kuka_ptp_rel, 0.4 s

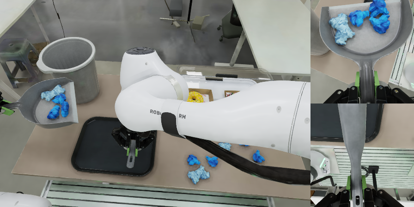R joints 30 2 29 -111 18 107 53, 216 96 202, -31 9 -95, 2 -99 -10, 21. L joints 0 -52 32 -142 -9 96 90, 292 509 288, 20 -50 -84, -92 -40 2, 27. Camera -65 -3 823, 62 5 -79, 8 -100 0

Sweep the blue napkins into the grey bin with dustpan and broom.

R: PTP_REL {A1 -1.02, A2 -4.91, A3 -1.26, A4 -5.65, A5 1.85, A6 0.17, A7 -3.75}
R: GRIP(0.0)
L: PTP_REL {A1 2.23, A2 0.07, A3 -3.29, A4 4.82, A5 -0.59, A6 -1.55, A7 -8.77}
L: GRIP(0.4)
